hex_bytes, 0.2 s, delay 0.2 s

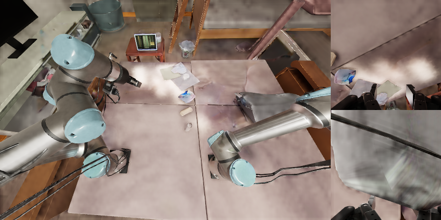R 1040 675 341, -8 100 5, 3 -5 100, 68. L -177 405 364, 18 86 47, -87 -9 49, 56. Camera 766, -2 91 42, 100 2 0

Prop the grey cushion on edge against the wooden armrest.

83E8038058008008003AD7C178784E81B7E78415A9
